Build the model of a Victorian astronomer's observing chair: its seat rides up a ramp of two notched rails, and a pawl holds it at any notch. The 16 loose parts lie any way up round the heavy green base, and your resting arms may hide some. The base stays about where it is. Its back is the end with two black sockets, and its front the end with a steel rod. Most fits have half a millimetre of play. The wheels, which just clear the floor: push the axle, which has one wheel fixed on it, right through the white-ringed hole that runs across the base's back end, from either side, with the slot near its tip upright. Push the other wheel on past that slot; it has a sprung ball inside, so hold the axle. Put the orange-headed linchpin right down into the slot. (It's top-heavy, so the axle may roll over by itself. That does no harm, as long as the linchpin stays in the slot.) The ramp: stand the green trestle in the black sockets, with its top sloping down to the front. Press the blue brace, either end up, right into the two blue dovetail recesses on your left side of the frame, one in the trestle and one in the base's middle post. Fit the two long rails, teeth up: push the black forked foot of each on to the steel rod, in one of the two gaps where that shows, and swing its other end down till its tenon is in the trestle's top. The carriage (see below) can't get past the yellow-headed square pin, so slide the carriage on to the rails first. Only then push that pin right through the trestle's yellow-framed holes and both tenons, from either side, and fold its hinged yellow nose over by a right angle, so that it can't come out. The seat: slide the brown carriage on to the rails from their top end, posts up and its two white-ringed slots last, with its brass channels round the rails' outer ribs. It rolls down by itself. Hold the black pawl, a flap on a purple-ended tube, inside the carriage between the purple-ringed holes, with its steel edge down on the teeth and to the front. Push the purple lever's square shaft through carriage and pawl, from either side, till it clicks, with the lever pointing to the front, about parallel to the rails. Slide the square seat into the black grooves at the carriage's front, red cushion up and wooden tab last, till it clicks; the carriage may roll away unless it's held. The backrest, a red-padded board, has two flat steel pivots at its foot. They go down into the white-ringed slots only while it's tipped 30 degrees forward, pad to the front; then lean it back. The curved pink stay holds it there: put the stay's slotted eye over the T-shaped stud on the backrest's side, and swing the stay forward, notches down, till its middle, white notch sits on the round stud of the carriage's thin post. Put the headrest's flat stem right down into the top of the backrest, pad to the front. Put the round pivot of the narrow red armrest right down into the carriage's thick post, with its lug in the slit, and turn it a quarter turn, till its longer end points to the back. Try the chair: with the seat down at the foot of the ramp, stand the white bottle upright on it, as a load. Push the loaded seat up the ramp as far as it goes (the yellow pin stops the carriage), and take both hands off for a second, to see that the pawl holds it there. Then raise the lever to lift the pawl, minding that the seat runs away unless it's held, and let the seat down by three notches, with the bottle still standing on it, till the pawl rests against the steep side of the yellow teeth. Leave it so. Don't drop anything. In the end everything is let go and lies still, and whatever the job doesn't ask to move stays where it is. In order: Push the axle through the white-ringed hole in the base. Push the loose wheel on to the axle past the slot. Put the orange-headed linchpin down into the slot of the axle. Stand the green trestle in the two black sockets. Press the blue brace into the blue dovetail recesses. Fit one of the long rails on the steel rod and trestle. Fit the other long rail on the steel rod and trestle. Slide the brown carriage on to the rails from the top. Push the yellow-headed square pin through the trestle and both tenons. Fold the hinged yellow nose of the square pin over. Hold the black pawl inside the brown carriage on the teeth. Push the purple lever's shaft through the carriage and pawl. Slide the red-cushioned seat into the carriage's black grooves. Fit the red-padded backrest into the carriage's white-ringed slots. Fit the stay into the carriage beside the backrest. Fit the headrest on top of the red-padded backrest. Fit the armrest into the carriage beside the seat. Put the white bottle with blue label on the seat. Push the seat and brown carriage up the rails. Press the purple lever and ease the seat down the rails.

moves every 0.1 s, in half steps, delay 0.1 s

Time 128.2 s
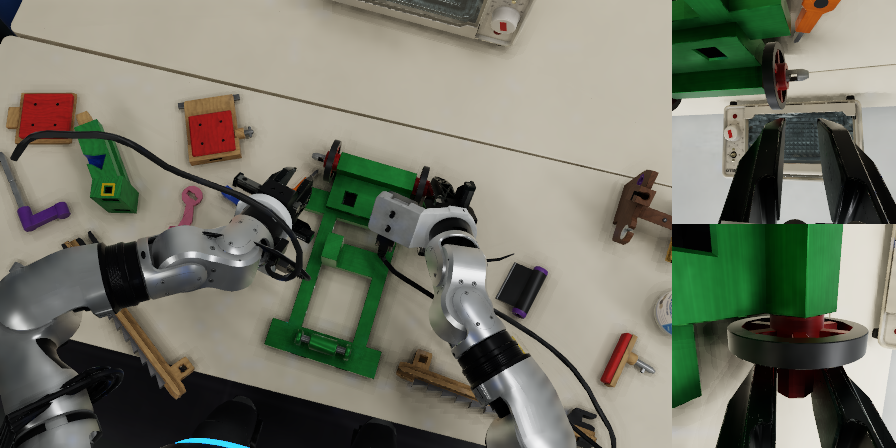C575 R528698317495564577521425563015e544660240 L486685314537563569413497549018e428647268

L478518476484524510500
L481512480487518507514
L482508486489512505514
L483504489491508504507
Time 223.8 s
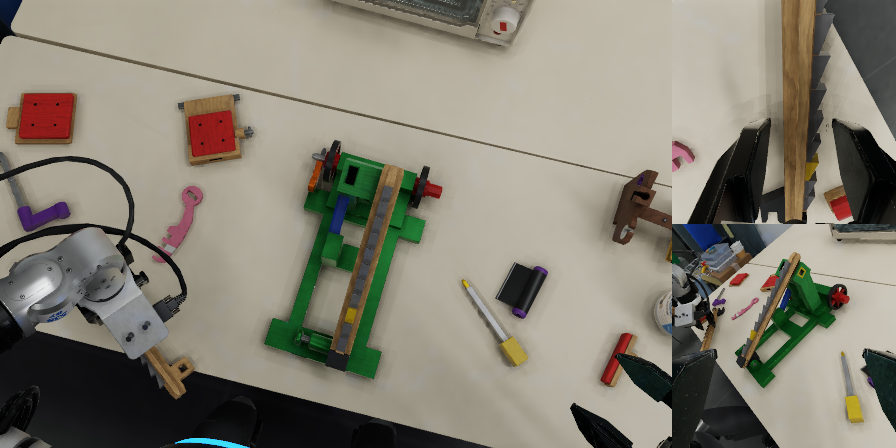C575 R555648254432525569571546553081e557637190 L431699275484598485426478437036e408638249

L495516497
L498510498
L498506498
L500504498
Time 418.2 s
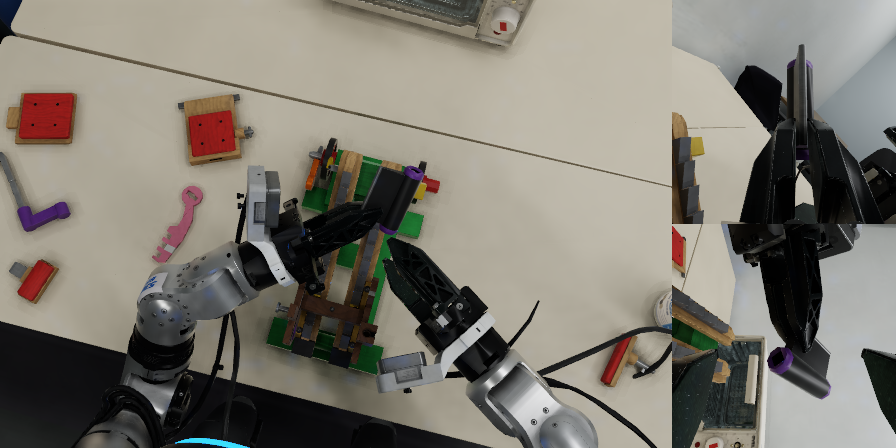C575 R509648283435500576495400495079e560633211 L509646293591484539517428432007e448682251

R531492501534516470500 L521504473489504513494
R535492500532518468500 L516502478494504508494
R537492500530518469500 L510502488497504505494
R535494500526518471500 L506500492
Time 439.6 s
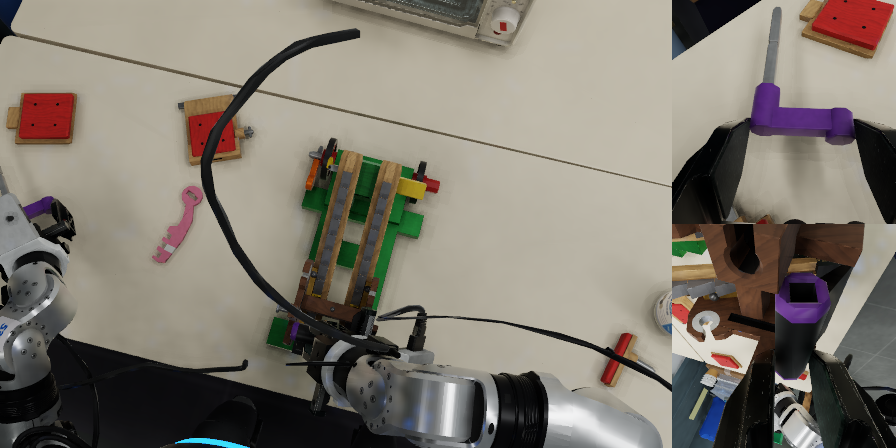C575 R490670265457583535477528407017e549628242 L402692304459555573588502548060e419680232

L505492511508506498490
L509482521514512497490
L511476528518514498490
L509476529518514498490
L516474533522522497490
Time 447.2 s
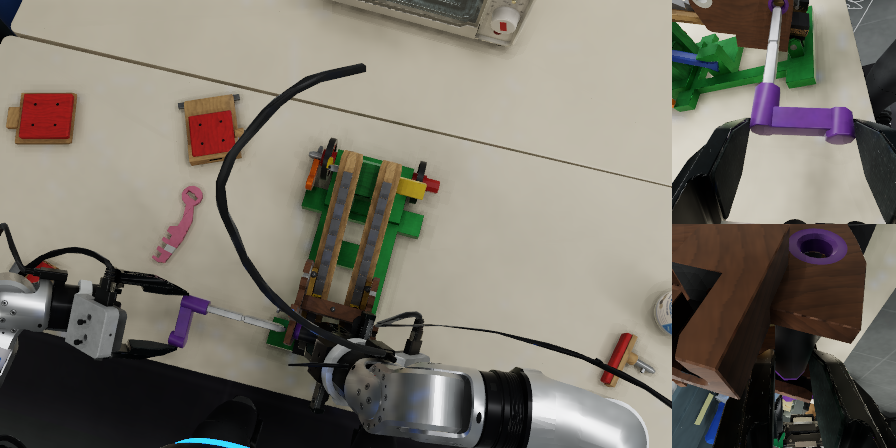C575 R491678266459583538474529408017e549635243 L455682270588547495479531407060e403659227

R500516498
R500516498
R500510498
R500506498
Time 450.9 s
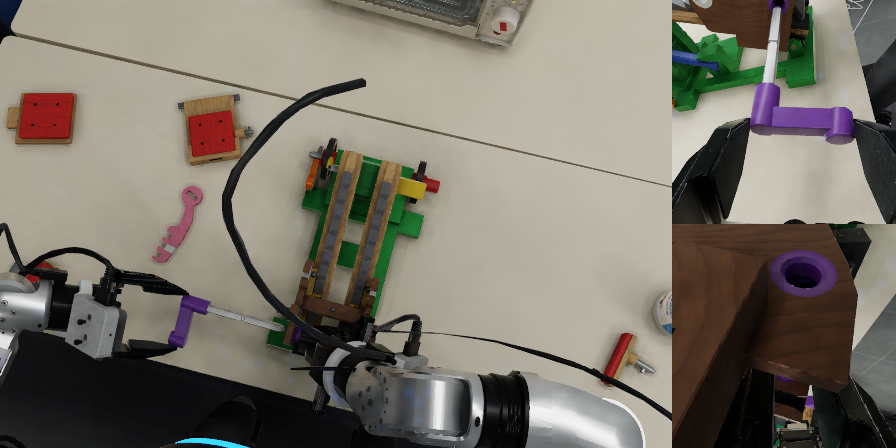C575 R490681266457582538475529408017e550637242 L455682270588547495479531407059e403659227

hold
L502498500
L502496500500500502490
L505498497
L509498496
L511500495
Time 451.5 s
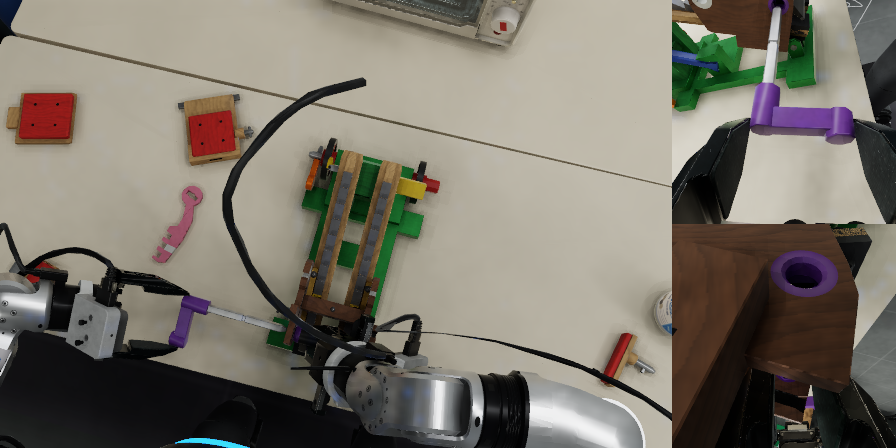C575 R491681266457582538475529408017e550637242 L456681270588547496479531408059e403658227

L512500497
L511502495
L513504495
L513504495
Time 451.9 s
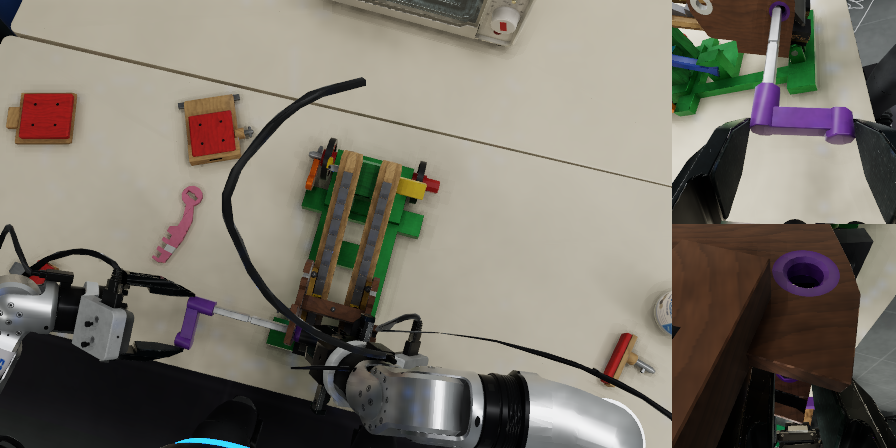C575 R491681266458582538475529408017e550637242 L457681269588547496479531407059e403658227

L513502495
L516502496
L518502496
L519502494
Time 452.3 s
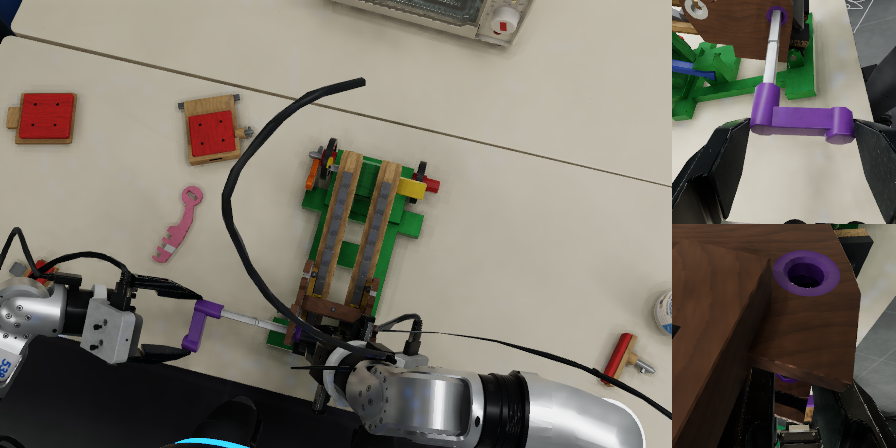C575 R491681266458582538475530408017e550637242 L460681269588547496479531407059e403658227

L521502495
L523502495
L521502495
L521502493
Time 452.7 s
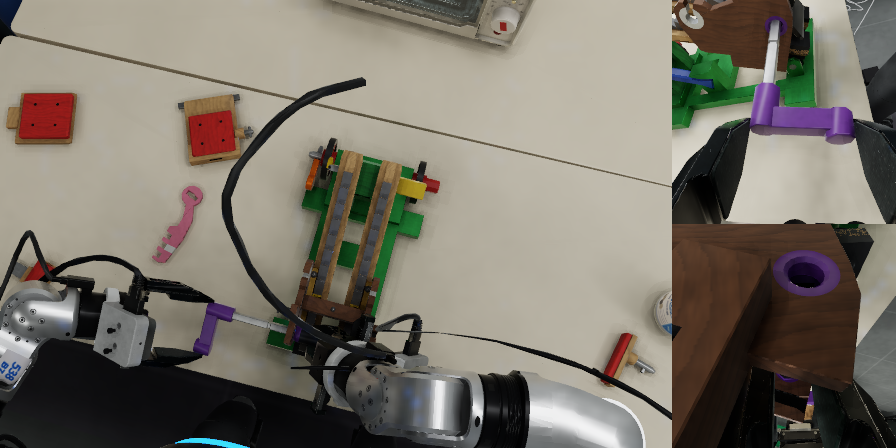C575 R491681266458582538475530408017e550637242 L463681268588547496479531407059e403658228

L521500493
L523502493
L521502495
L521502495
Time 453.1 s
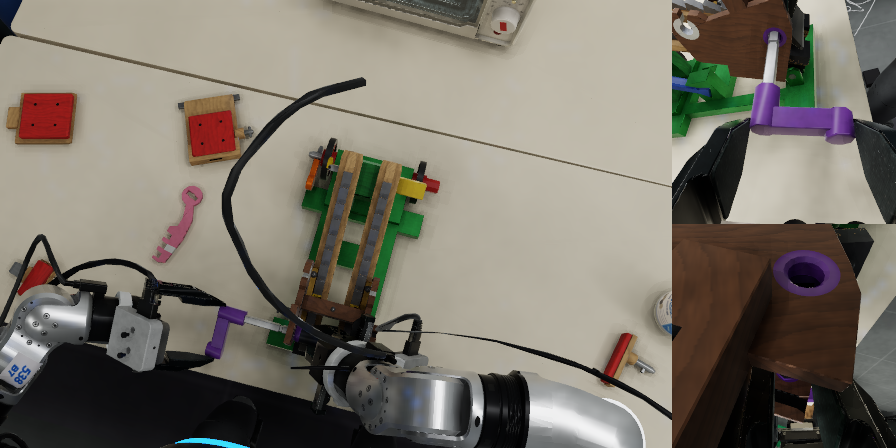C575 R491681266458582538475530408017e550637242 L467681267588547496479531407059e403658228

L521502493
L523502493
L521502493
L521502493
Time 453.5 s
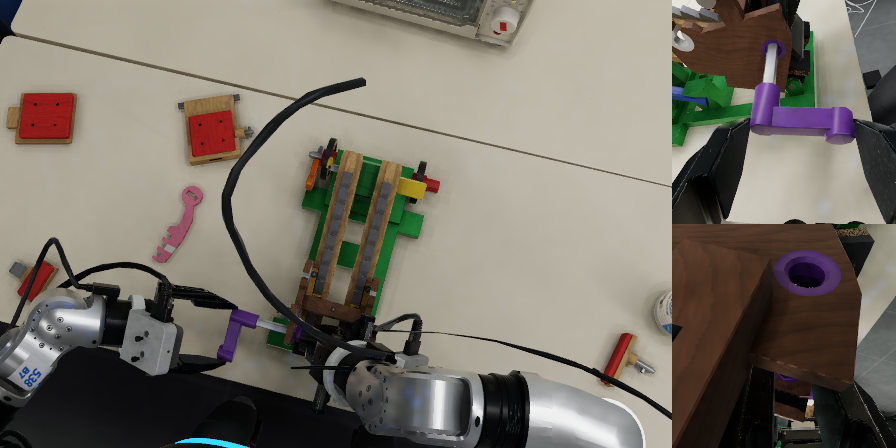C575 R491681266458582538475530408017e550637242 L470681266588547496479531407059e403659230

L521502493
L523502493
L517502494
L515502495
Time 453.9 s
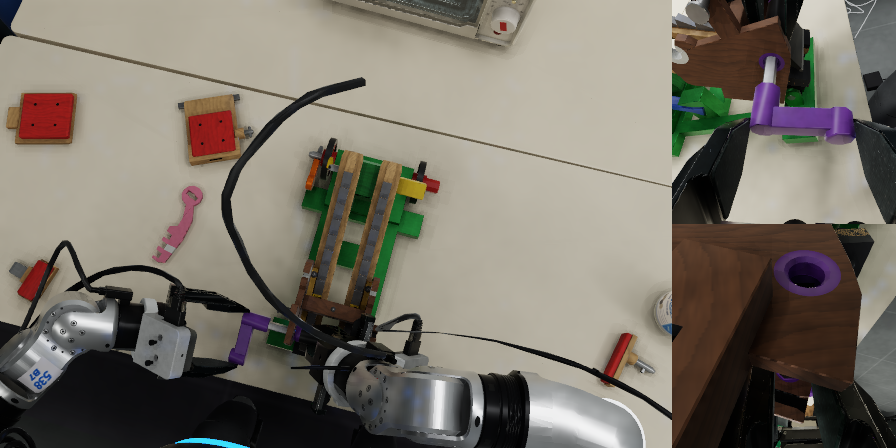C575 R491681266458582538475530408017e550637242 L473681265588547496479531407059e403659231

L517502494
L519502494
L519502494
L519502494
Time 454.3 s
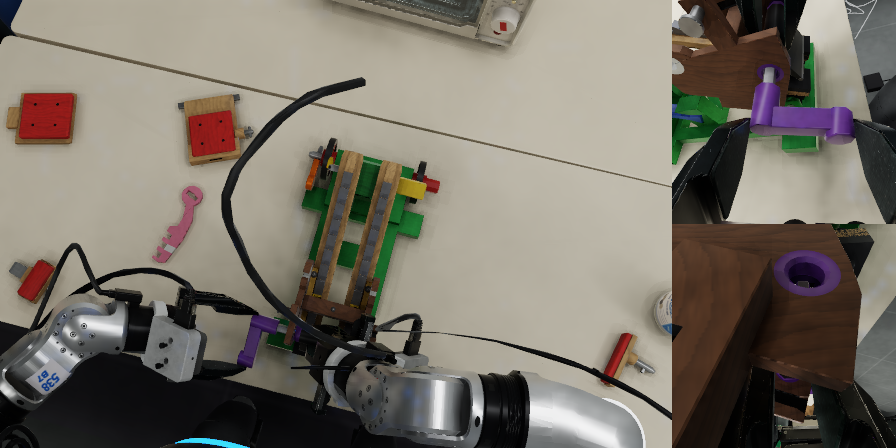C575 R491681266458582538475530408017e550637242 L475681265588547496479531407059e404659232

L519502494
L518498490500502498490
L515494486499504496490
L514492482501508494490
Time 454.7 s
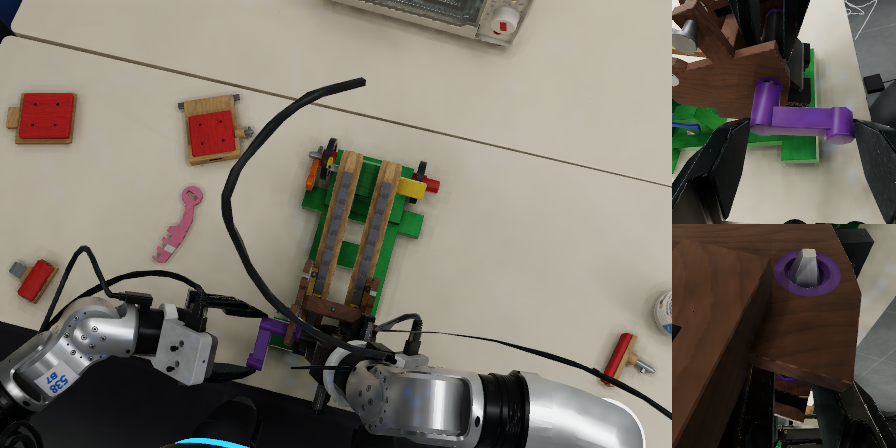C575 R491681266458582538475530408017e550637242 L478681264588548496479531407059e404660233

L514488480500510492490
L512488481500510492490
L513488483500508492490
L513488483500508492490
L513488483500508492490
L513488483500508492490
L513488483500508492490
L513488483500508492490
L513488483500508492490
R500500500500500500514 L513488483501508494490
R502500500500500500512 L513488483501508494490
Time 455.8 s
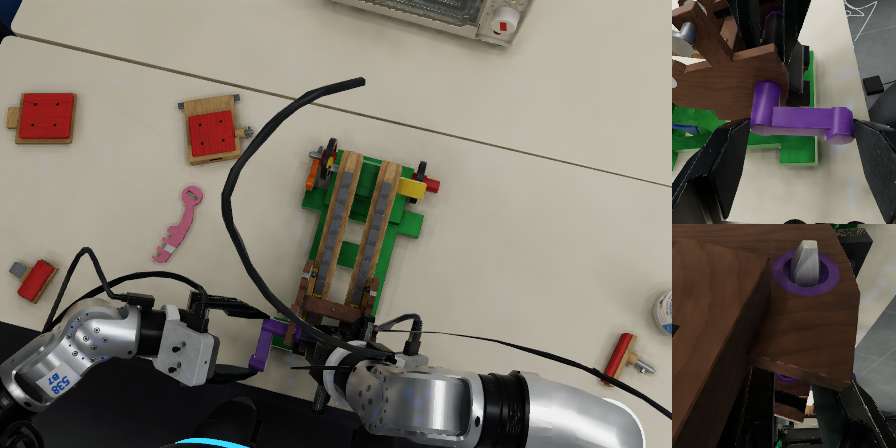C575 R491681266458582538475530408019e550637242 L478681264588547496479530407059e404660233

R502502498498500500509 L511488483500508492490
R502502498 L511488483500508492490
L511488483502508491490
L511488485503508493490
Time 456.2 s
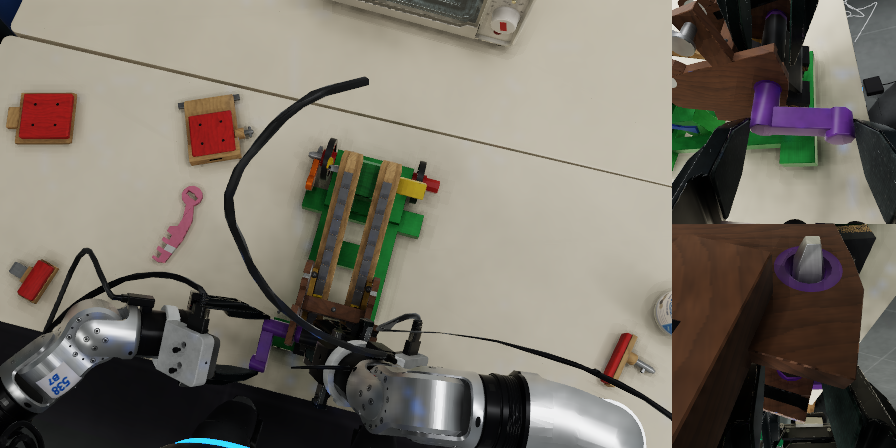C575 R490681266457582538475529408028e550637242 L478681264588547496479530407059e404660233

L511488485503508493490
L511488485503510493490
L511488485503510493490
L511488485503508493490
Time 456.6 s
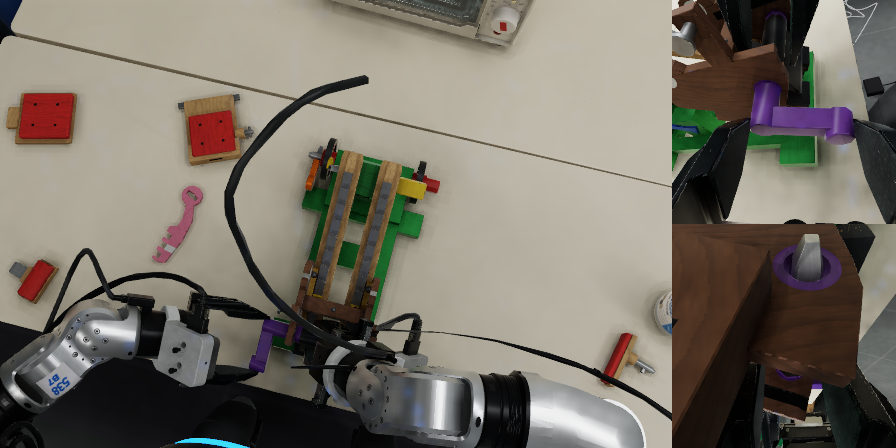C575 R490681266457582537475529408028e550637242 L478681264588547495479530407059e404660233

L511490485501508494490
L508492488501506496490
L505496493500504498490
L501498496500502500490
L498502498500500502490
L496504501
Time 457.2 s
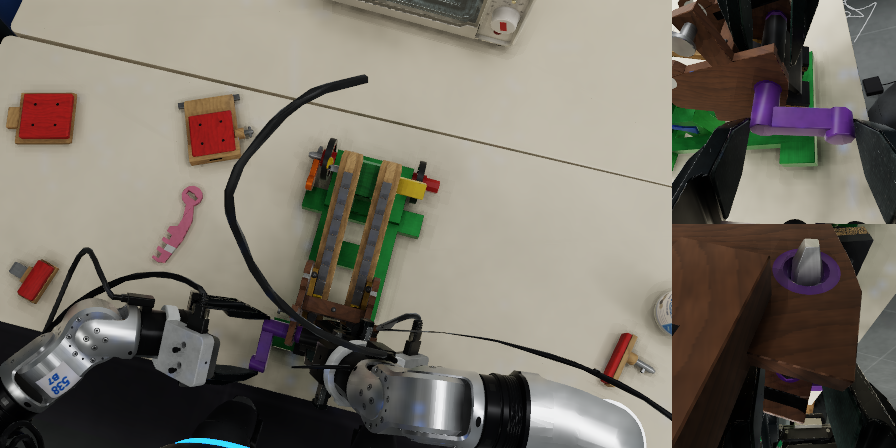C575 R491681266457582537475529407028e550637242 L478681264588547495479530407059e404660233

L498502500500500502514
L500502500500500502512
L500502498500500500509
hold
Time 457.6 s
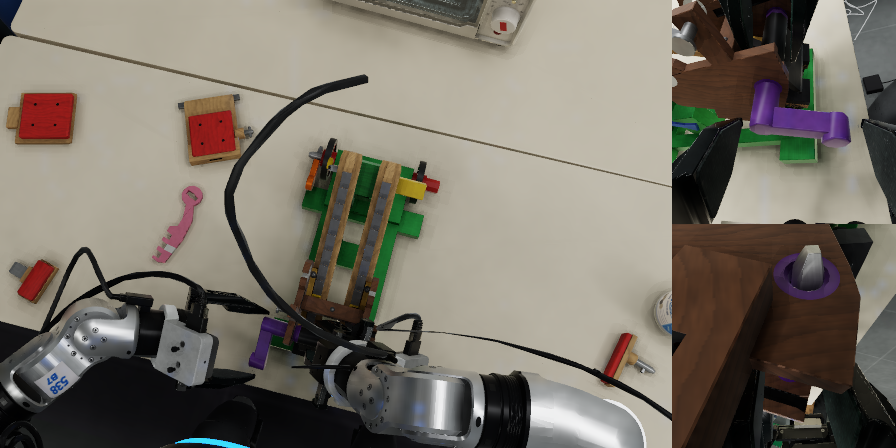C575 R491681266457582537475529407028e550637242 L477682264588548496479530407070e404660233

hold
hold
hold
hold
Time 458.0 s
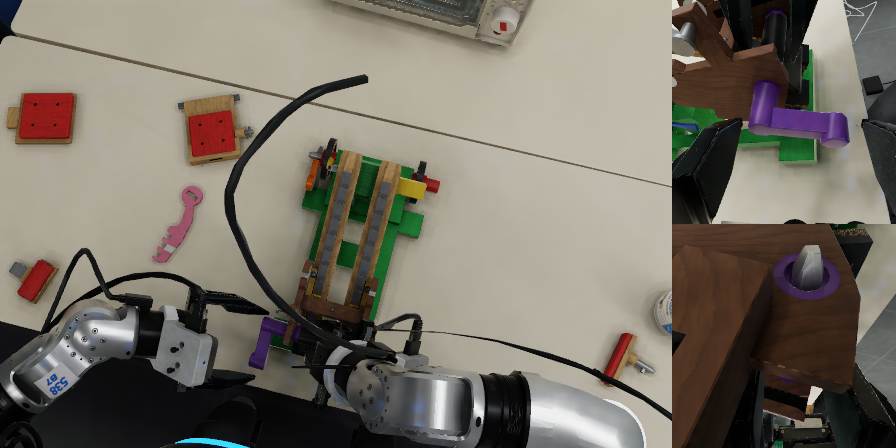C575 R491681266457582537475529407028e550636241 L478681264588547496479530407070e404659232

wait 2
R502472491498504509500 L479492509500498502500
R504442481496508517500 L459480517500494500500
R499438476494506520500 L456476522502492500500
R480446482494506528500 L464474539505484497500
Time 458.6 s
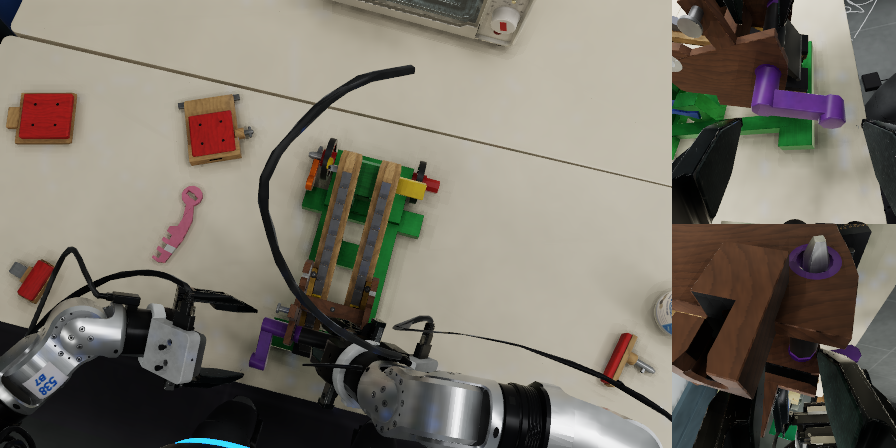C575 R493674265454580539468527409028e552634238 L472680265588548498481529406070e403658231

R467452491492510537500 L467478555505478497500
R466452502491514543540 L467482565505472497511
R467452509491518543540 L469486564503470495511
R473450516491520541539 L471488564503468495506
